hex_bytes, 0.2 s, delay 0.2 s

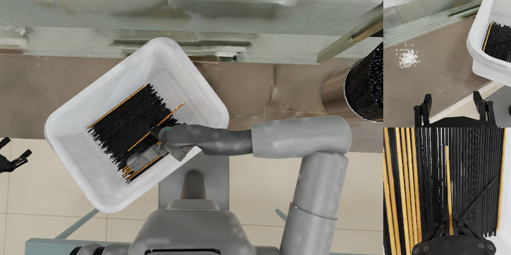R -155 786 14, -48 86 14, -58 -43 69, 5. L -549 670 -38, 40 59 70, 88 -4 -47, 72. Camera 837, -2 100 3, 100 2 0

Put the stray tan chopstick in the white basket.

81A8157B87F77FB7FF71B800800800800800800000
